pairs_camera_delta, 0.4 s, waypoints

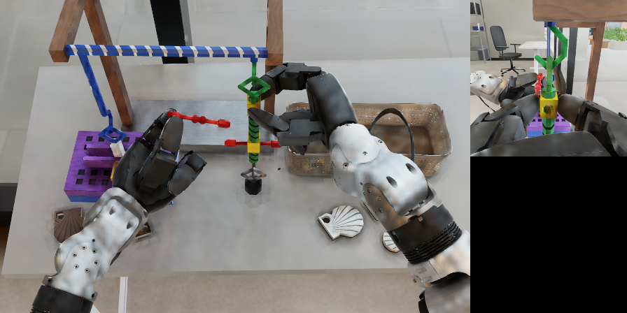R 21 -60 625, -100 -2 6, 5 -84 54, 16, tips -19 88 122, -17 111 114, -53 60 56. L -66 -43 627, 62 -68 -39, -3 -52 85, 5, tips 0 76 124, -1 88 127, 42 40 58. Camera 702, -2 -55 -83

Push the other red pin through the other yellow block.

R: position x=+0 y=+0 z=+0 rotation rx=-0.3 ry=+0.0 rz=-0.2 grip=-16 index index_x=+0 index_y=+0 index_z=+0 | L: position x=+5 y=-13 z=+3 rotation rx=-5.8 ry=+7.2 rz=-6.7 grip=-5 thumb thumb_x=+0 thumb_y=+0 thumb_z=+0 index index_x=+0 index_y=+0 index_z=+0
